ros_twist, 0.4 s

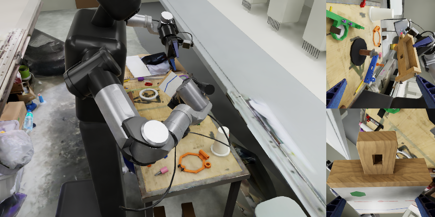R 302 6 215, 4 85 -52, -70 -35 -62, 92. L 328 262 213, 16 -92 -36, 5 -36 93, 100. Camera 113 -981 905, 9 78 -62, 99 -12 0

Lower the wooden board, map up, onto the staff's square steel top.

right_twist: {linear: {x: -0.015, y: -0.050, z: -0.092}, angular: {x: -0.66, y: 0.74, z: -0.55}}
right_gripper: {position: 0.051}
left_twist: {linear: {x: 0.000, y: 0.000, z: 0.000}, angular: {x: 0.00, y: 0.00, z: 0.00}}
left_gripper: {position: 0.101}
